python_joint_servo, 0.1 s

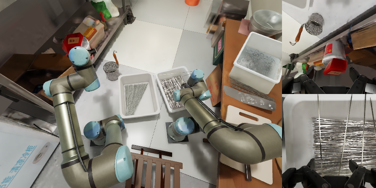R joints -80 -66 -146 -59 90 89, 278 -395 122, 0 0 -100, 98 20 0, 87. L joints -72 -52 -118 -52 94 -7, 406 316 509, 68 30 -66, -44 89 -5, 88. Camera -189 -9 1101, 46 -2 -89, -5 -100 0
right.servo_j([-1.401, -1.146, -2.543, -1.031, 1.567, 1.552])
right.gripper.move(0.087)
left.servo_j([-1.261, -0.906, -2.057, -0.905, 1.644, -0.127])
left.gripper.move(0.088)

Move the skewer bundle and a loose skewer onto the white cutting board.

right.servo_j([-1.401, -1.147, -2.544, -1.029, 1.567, 1.552])
right.gripper.move(0.088)
left.servo_j([-1.281, -0.913, -2.057, -0.893, 1.668, -0.154])
